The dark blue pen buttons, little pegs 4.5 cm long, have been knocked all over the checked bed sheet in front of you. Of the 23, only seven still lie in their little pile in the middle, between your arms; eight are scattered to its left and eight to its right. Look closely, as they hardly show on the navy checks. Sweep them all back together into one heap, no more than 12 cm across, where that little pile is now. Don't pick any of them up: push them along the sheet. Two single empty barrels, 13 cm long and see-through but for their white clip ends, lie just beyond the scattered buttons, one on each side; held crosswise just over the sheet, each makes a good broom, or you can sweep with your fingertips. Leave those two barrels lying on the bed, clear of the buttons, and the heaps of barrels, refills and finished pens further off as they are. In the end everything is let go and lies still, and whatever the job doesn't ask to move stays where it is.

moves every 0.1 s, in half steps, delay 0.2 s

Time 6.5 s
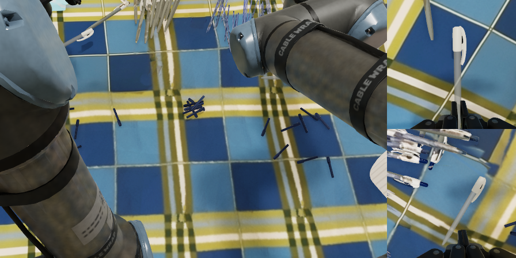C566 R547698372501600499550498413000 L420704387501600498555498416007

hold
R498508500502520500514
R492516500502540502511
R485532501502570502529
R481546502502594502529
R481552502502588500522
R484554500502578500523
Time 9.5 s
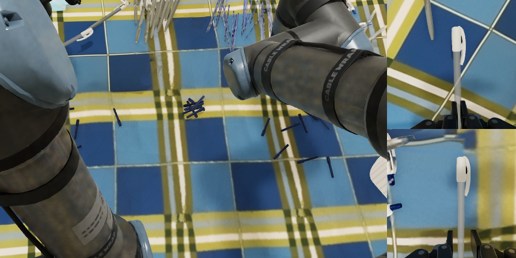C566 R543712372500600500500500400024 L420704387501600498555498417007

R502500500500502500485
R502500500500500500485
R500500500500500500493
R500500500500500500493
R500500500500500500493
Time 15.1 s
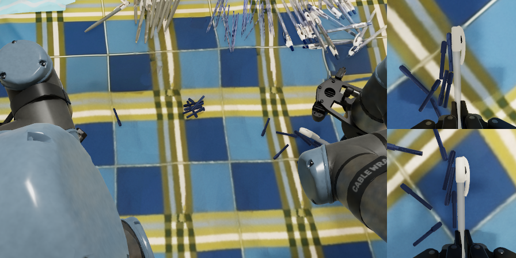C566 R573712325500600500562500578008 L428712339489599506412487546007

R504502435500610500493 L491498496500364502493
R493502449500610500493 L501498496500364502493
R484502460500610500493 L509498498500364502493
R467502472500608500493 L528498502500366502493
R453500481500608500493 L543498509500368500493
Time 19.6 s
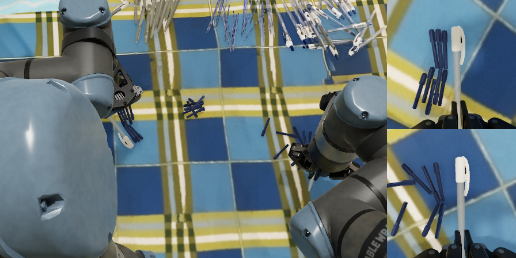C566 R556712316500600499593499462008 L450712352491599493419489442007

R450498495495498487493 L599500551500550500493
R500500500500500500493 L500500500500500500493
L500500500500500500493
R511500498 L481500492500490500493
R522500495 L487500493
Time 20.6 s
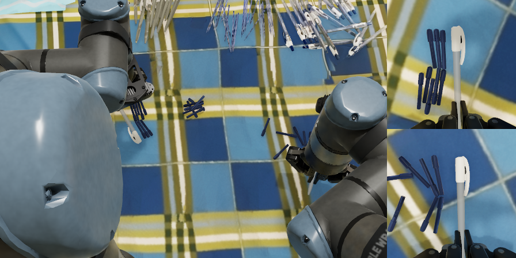C566 R556712314504600497593495462008 L456712356491599495413489452007

hold
hold
hold
R500500500501500504515
R500500502504500509515
R500500502505500507512
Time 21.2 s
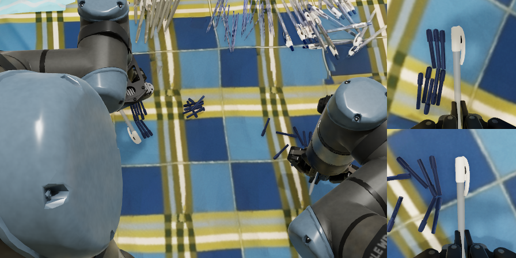C566 R557712314504600498593496462008 L456712356491599495413489452007

R500500502505500507512
R500500502503500503496
R500500502502500502492
R500500502500500500480
R500500502500500500481
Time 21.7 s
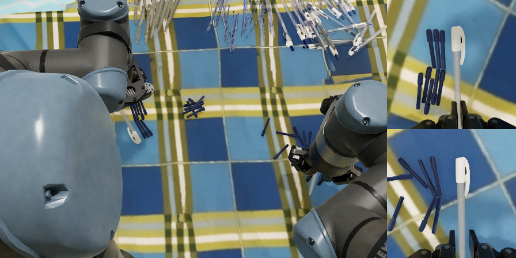C566 R557712314500600500593500462020 L456712356491599495413489452007

R500500502500500500485
R500500502500500500486
R500498502500500500493
R500498502500500500493
R500478502500498500493 L530500513500516500493
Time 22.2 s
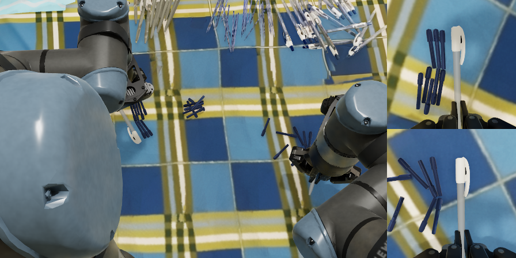C566 R557712314500600500593500462008 L456712356491599495413489452007

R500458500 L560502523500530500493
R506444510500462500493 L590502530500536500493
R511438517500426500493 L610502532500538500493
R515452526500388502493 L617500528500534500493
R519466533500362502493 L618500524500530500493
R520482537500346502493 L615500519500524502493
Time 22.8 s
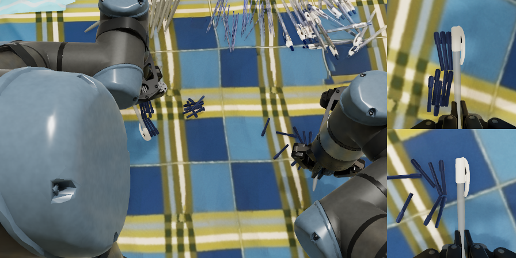C566 R557706316500600499598500480008 L467712360490599496407489466007

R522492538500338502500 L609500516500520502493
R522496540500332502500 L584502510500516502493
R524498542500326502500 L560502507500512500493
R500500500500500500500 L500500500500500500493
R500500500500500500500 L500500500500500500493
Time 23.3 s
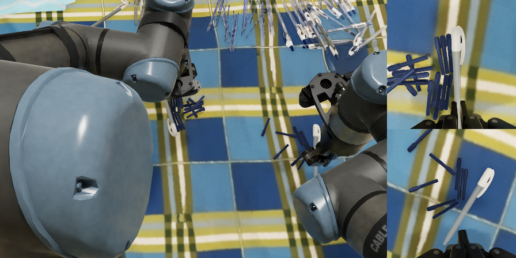C566 R560703321500600499584501555000 L482712362489599497403489477007

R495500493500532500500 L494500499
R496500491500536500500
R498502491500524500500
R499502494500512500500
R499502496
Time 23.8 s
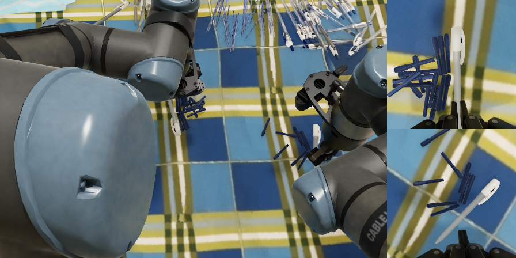C566 R560703322500600499582501557000 L482712362489599497403489477007

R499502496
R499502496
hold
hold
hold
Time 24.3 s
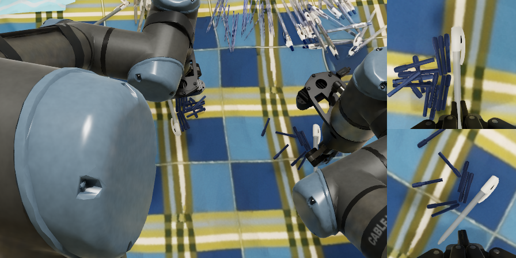C566 R560703321499600499584501554000 L482712362489599497403489477007

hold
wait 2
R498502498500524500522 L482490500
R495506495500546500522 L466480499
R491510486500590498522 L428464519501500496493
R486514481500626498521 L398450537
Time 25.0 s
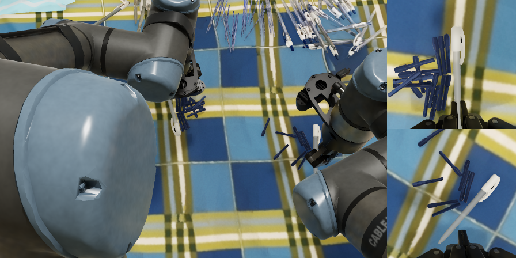C566 R560703321500600499586501551001 L482712362489599498403489477007

R486536481500620498506 L369450557502500492493
R489556483500604498500 L349454573502500490493
R492554490500572498500 L334466584503500488493
R495546493500544500500 L326478591503500488493
R498530498500524500500 L326488591503500488493
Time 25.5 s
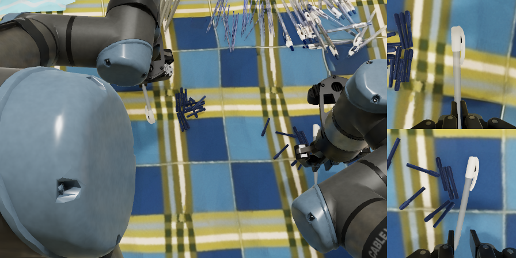C566 R558708318500600499600500498022 L464705369493600498403493477007

R500518500502512500500 L329494587503500488493
R500510500 L355498573502500490493
R500504502 L380500560502500492493
R500502502500500500492 L420500540
R500502502500500500492 L449500526
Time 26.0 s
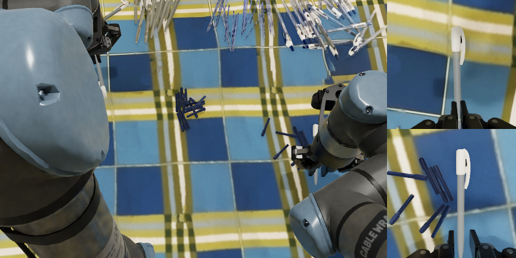C566 R558712318500600500599500488022 L440704382498600500403498477007

R500500502500500500478 L472500514
R500500502500500500478 L486500507
R500498502500500500486 L493502503
R500498502500500500487 L496502501
R500498502500500500493
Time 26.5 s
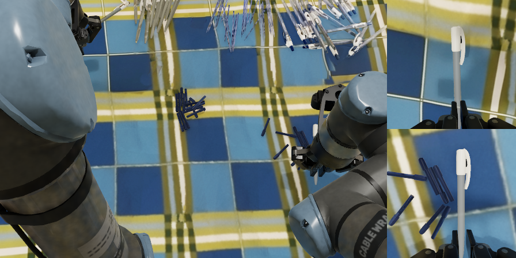C566 R558712318500600500599500488007 L434704385500600500403500477007

R500498502500500500493
R500500500500500500493
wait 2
R500476500
R500452500500496500493
R501442513500452500493
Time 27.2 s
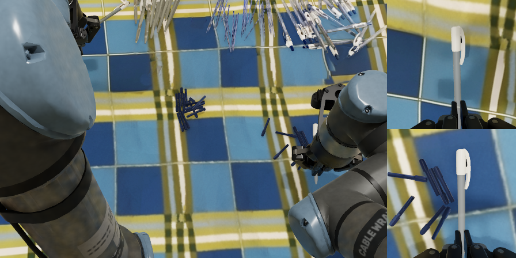C566 R558712318500600499599500488007 L434704385500600500403500477007

R503438523500410502493
R505454534500368502493
R506470540500342502493
R507482544499326504493
R506492546498316502493
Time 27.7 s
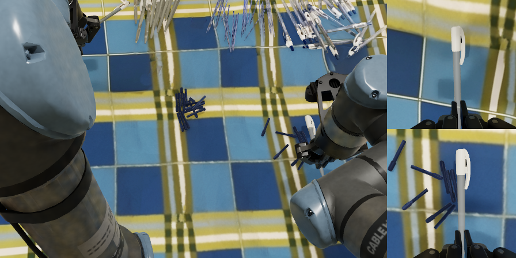C566 R559704321500600499596500527007 L434704385500600500403500477007

R506496548498310502493
R505498552498302502493
R506500555498294502493
R506500555496288501493
R508500557496280501493
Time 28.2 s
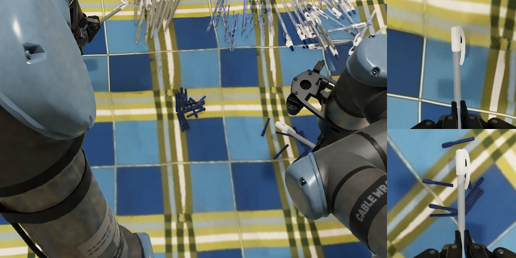C566 R559703327500600498545502589007 L434704385500600500403500477007

R508500559496274499493
R509500561496268499493
R509500563496262499493
R509500563497256497493
R508500565498250498493
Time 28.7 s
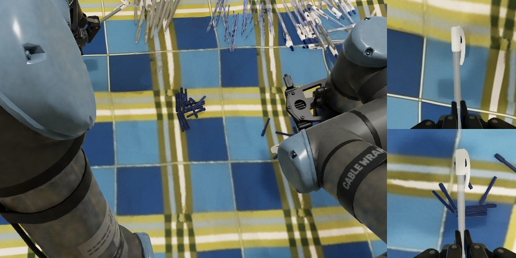C566 R560703333502600497462503592007 L434704385500600500403500477007

R509526561498268498493
R508550557498288498493
R506560546498328498493
R504564536498368498493
R503554525500408498493
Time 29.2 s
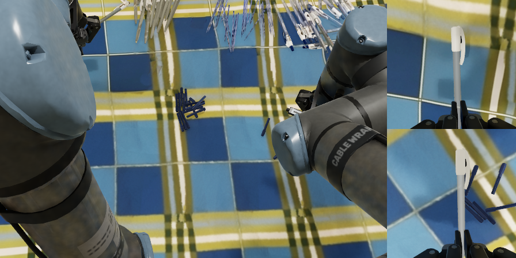C566 R561705340504600499405504530007 L434704385500600500403500477007

R504540511500446500493
R503524505500472500493
R502512500500486500493
R500506498500494500493
hold
